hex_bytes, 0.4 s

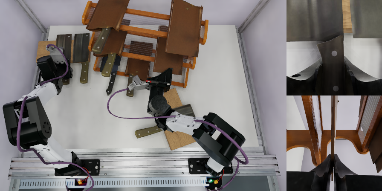R 117 694 339, 16 -5 99, -2 -100 -5, 5. L -388 866 426, -3 61 79, 100 0 4, 29. Camera 885, 1 95 31, 100 -1 0

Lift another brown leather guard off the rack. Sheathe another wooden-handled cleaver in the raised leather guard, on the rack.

83B84370C82C8457ECFFF9D77DC70881D935842FFF
